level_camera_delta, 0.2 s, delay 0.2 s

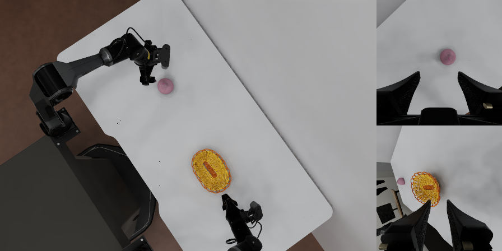R 144 1220 -154, -26 74 62, 29 67 -68, 31. L -129 1165 336, 23 97 -2, -6 -1 -100, 86. Camera 1299, 0 99 10, 100 0 0

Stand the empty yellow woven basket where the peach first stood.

R499495498499499500501 L500500500500500500501
